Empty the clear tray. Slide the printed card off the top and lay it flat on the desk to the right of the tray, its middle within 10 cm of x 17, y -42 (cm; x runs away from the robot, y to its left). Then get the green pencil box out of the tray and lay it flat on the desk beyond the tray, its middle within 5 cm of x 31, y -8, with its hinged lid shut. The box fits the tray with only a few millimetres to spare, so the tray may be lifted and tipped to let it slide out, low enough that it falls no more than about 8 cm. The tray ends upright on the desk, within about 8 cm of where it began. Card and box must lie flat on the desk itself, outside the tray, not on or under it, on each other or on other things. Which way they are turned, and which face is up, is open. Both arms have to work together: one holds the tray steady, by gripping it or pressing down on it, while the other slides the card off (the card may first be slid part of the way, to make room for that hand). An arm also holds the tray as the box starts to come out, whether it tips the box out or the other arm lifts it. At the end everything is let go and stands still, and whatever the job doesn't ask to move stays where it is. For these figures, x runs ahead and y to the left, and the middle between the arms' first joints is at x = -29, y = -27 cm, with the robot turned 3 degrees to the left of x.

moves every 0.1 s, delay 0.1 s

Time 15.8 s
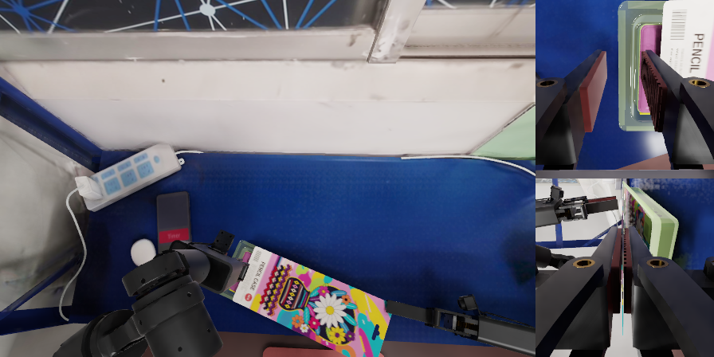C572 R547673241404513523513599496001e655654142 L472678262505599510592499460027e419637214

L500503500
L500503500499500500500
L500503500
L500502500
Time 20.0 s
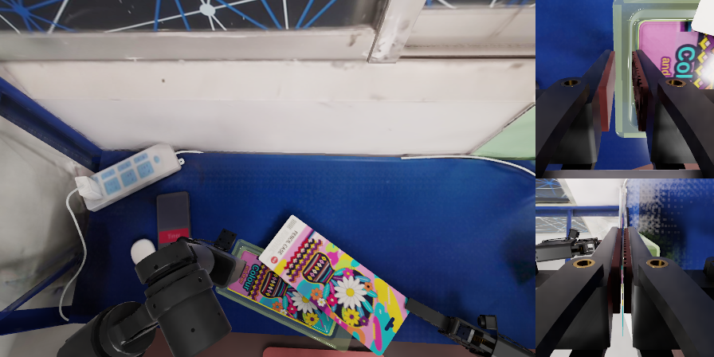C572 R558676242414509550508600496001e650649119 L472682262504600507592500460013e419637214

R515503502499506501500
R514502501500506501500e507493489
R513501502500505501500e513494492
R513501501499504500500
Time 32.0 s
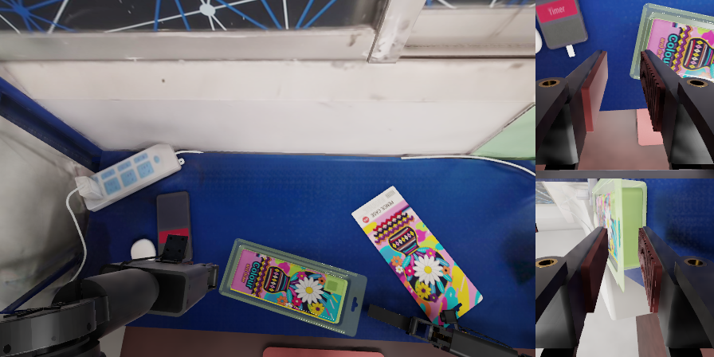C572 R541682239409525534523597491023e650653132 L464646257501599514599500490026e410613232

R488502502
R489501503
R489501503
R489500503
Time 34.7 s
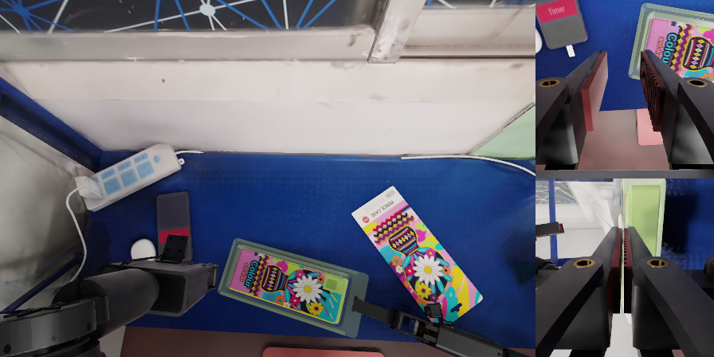C572 R532673242407515535514599495001e650654137 L464646257501599514599500490026e410613232

R498493508
R498496510
R498499512500501500499
R497499514
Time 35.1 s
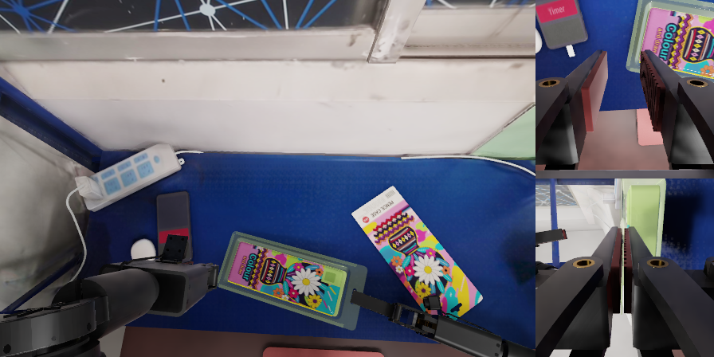C572 R532672245407515535514599494001e650655140 L464646257501599514599500490026e410613232

R497499514
R497498512
R497499512501501500499
R497499514
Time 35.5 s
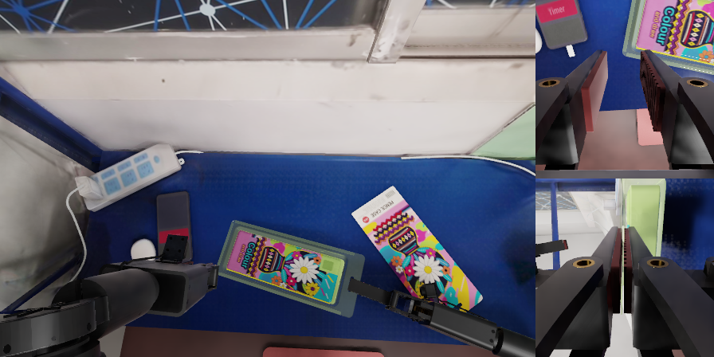C572 R531672251408515536514599494001e648655145 L464646257501599514599500490026e410613232

R497500514e500501514
R497499514500501501499e500501514
R497499513
R497499513
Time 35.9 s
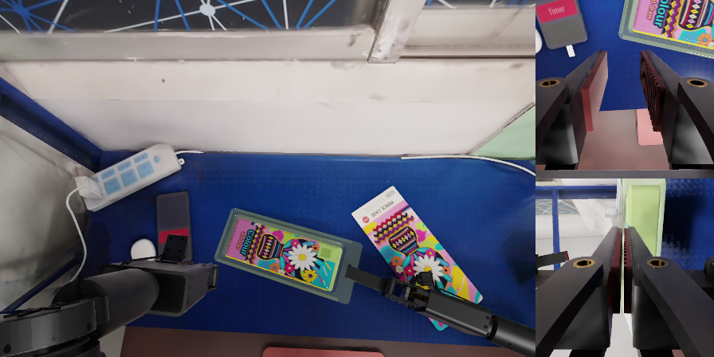C572 R530672257408514537513599494001e647656150 L464646257501599514599500490026e410613232

R497499514
R497499515
R496499515500501500499
R497499513
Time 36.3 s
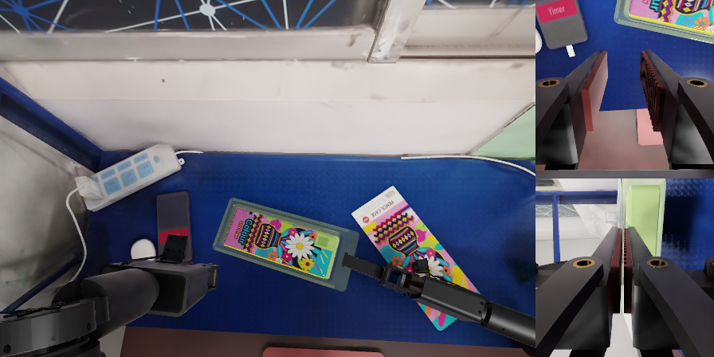C572 R529672262408514537513599494001e646656155 L464646257501599514599500490026e410613232

R497499512
R497499513
R497499513501501501499
R498499511
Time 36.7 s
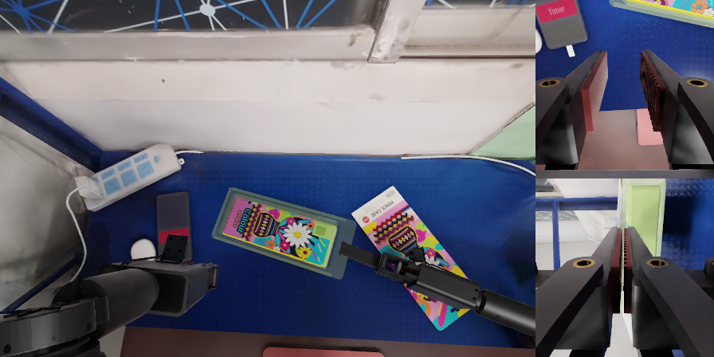C572 R528672268409514538513599494001e644656159 L464646257501599514599500490026e410613232

R498499510
R498499509
R498499507
R498499506
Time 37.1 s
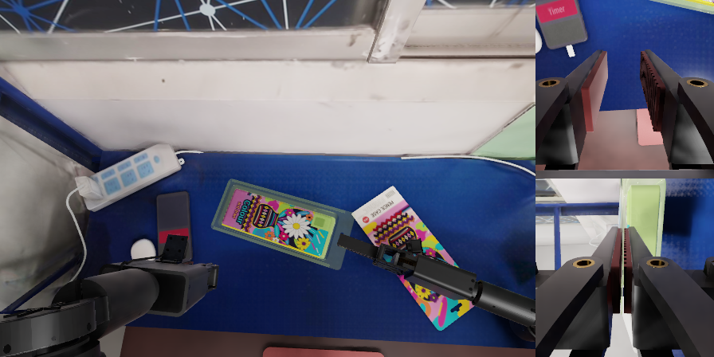C572 R527672272409514539512599494001e642656162 L464646257501599514599500490026e410613232

R499499506
R499499506
R499499506
R499499505
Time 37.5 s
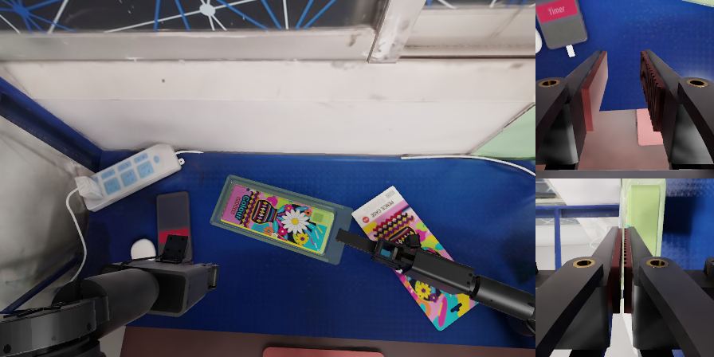C572 R527672274409514539512599494001e641656165 L464646257501599514599500490026e410613232

R499499504
R499499504
R499499504500501500499
R499499504
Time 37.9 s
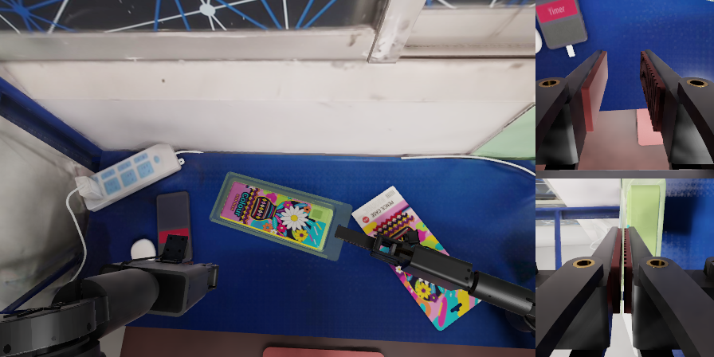C572 R526672276409514539512599494001e641655166 L464646257501599514599500490026e410613232

R499500503
R499499503
R500499503
R500499503
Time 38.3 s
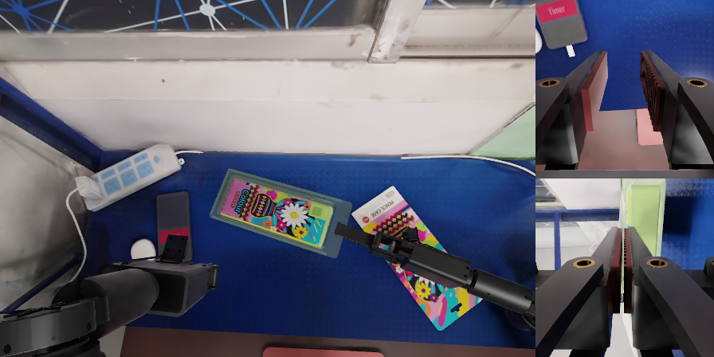C572 R526672277409514540513599494001e640655167 L464646257501599514599500490026e410613232

R499500502
R499499502
R500499503
R500499503
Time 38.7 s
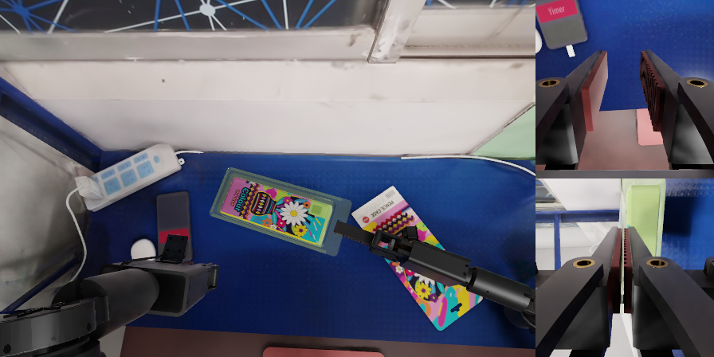C572 R526672278409514540512599494001e640655168 L464646257501599514599500490026e410613232

R499499503
R499499502
R500499502
hold
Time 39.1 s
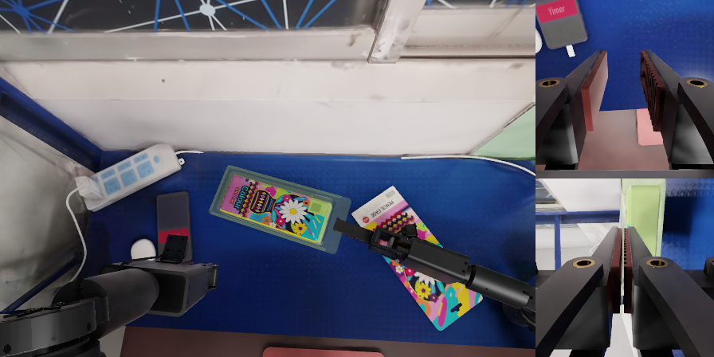C572 R526672279409514540512599494001e639655169 L464646257501599514599500490026e410613232

R500499501479504509499
R500499501458506517499
R500500500454506518499e505499503
R500500500454506518499
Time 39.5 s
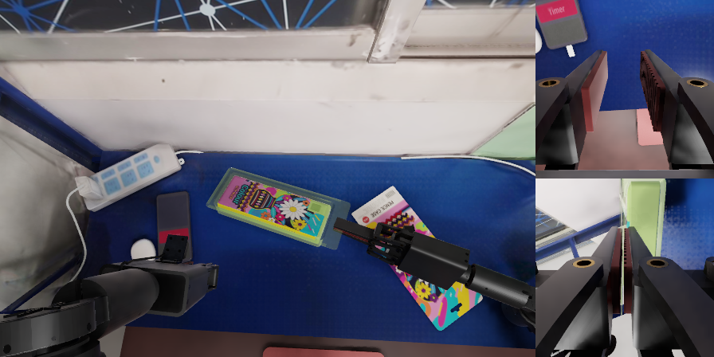C572 R526672279409513540497593462001e639655168 L464646257501599514599500490026e410613232

R499500500455506518499
R500500500456506517499
R500499500457506516499
R500499500459506516499
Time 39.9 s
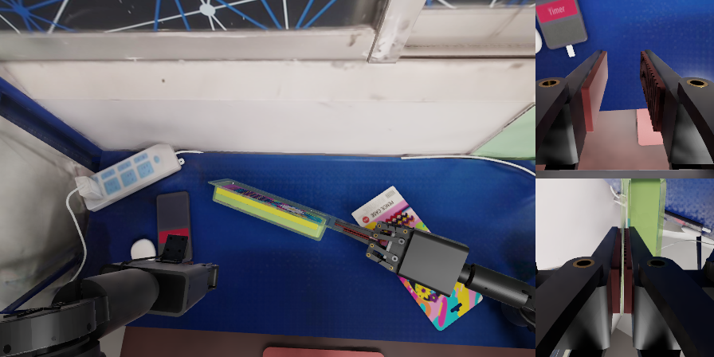C572 R526672279409513540465532412001e641655169 L464646257501599514599500490026e410613232

R500500500464505515499
R500500500468504513499
R500499500471504511499
R500499500474504510499
